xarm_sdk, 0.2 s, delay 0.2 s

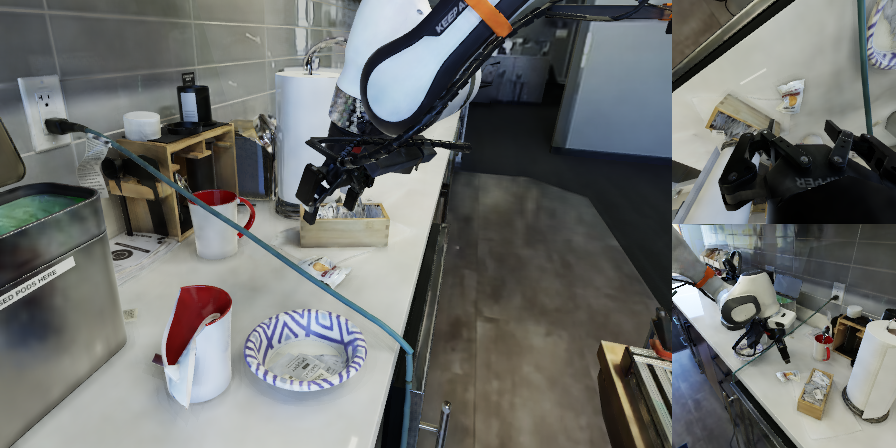R 580 -172 117, 28 -12 -95, 43 90 1, 88. Camera 348 464 397, 30 -87 -40, -94 -34 3
arm.set_servo_cartesian([579.5, -172.1, 117.2, 179.4, 17.6, 154.5])
arm.set_gripper_position(850)

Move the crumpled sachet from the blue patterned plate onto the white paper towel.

arm.set_servo_cartesian([569.6, -169.6, 119.0, 180.1, 16.3, 153.7])
